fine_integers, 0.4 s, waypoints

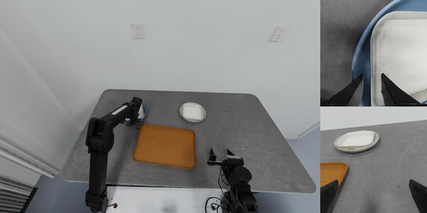R 238 -297 109, 97 2 -25, -1 -99 -11, 88. L 498 210 38, 39 13 -91, 87 27 41, 21. Camera -73 23 791, 68 1 -73, 2 -100 0
23769,-29657,10946,-24184,1174,-18675,8780,49776,20963,3818,16918,22977,4977,2107

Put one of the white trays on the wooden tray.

23769,-29657,10943,-24185,1175,-18674,8780,50241,21158,3106,16924,22870,4999,2013
